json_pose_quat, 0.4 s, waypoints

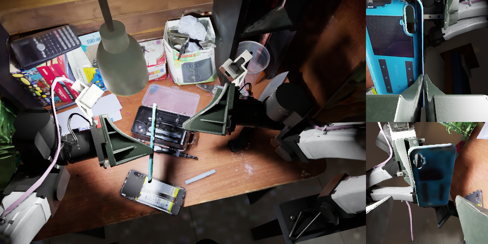R 221 -12 202, 31 95 9, 42 -6 -91, 87. L 185 87 205, 8 -99 -9, -50 -12 86, 2. Camera -23 57 762, 40 -9 -91, -22 -98 0
{"right": {"position": [0.221, -0.012, 0.202], "rotation": [0.686, -0.675, -0.039, -0.268], "gripper": 0.087}, "left": {"position": [0.185, 0.087, 0.205], "rotation": [0.644, 0.718, -0.166, 0.207], "gripper": 0.002}}

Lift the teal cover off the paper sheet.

{"right": {"position": [0.216, 0.001, 0.192], "rotation": [0.703, -0.668, -0.020, -0.242]}, "left": {"position": [0.180, 0.073, 0.218], "rotation": [0.671, 0.713, -0.098, 0.179], "gripper": 0.000}}
